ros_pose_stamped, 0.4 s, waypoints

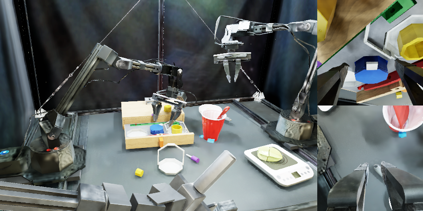R 153 -247 226, -51 13 -85, 45 88 -13, 14. L 158 53 56, -23 28 -93, -75 -66 -1, 61. Camera -745 287 525, 90 -21 -39, -23 -97 1
right_pose: {position: {x: 0.1534, y: -0.2474, z: 0.2257}, orientation: {x: -0.240, y: -0.931, z: 0.000, w: 0.276}}
right_gripper: {position: 0.0144}
left_pose: {position: {x: 0.1579, y: 0.0525, z: 0.0559}, orientation: {x: -0.896, y: 0.406, z: 0.162, w: 0.081}}
left_gripper: {position: 0.0609}

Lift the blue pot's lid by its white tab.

right_pose: {position: {x: 0.1532, y: -0.2480, z: 0.2254}, orientation: {x: -0.241, y: -0.930, z: 0.000, w: 0.277}}
right_gripper: {position: 0.0162}
left_pose: {position: {x: 0.1560, y: 0.0538, z: 0.0528}, orientation: {x: -0.895, y: 0.409, z: 0.160, w: 0.074}}
left_gripper: {position: 0.0627}
